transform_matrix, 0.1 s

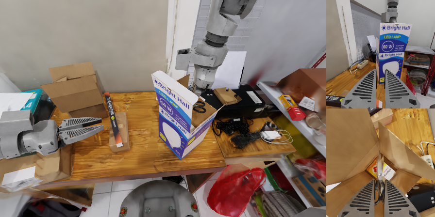R 424 -128 301, 1 7 -100, 98 -21 -1, 25. L 332 216 297, 42 -87 -25, -90 -43 0, 22. Base. Head -4 48. Camera 55 22 679, 67 -7 -74, -6 -100 4
right matrix: 0.214 0.977 0.007 0.424 0.974 -0.214 0.074 -0.128 0.074 -0.009 -0.997 0.301; gripper: 0.025
left matrix: 0.108 -0.901 0.419 0.332 -0.221 -0.433 -0.874 0.216 0.969 0.002 -0.246 0.297; gripper: 0.022
base: 0.000 0.000 0.000
head: -0.071 0.840

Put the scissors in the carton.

right matrix: 0.206 0.979 0.005 0.428 0.976 -0.206 0.076 -0.129 0.075 -0.010 -0.997 0.267; gripper: 0.019
left matrix: 0.108 -0.902 0.419 0.332 -0.220 -0.433 -0.874 0.216 0.970 0.002 -0.245 0.297; gripper: 0.024
